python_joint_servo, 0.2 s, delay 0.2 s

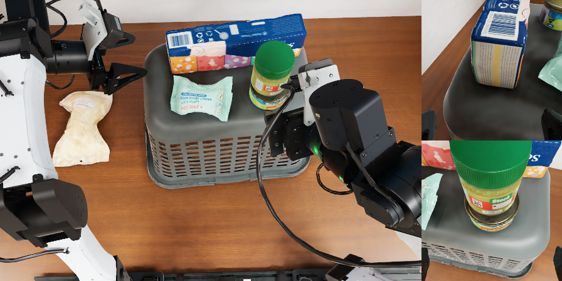R joints 36 70 94 -66 15 13, 274 -104 377, 73 21 -65, 28 -96 -1, 92. L joints 10 112 120 -81 63 70, 416 174 331, 29 -85 -44, -94 -33 1, 78. Camera 24 34 895, 36 0 -93, -2 -100 -1
right.servo_j([0.627, 1.228, 1.642, -1.157, 0.256, 0.230])
right.gripper.move(0.092)
left.servo_j([0.170, 1.952, 2.088, -1.407, 1.091, 1.215])
left.gripper.move(0.078)

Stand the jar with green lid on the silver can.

right.servo_j([0.628, 1.240, 1.646, -1.163, 0.259, 0.231])
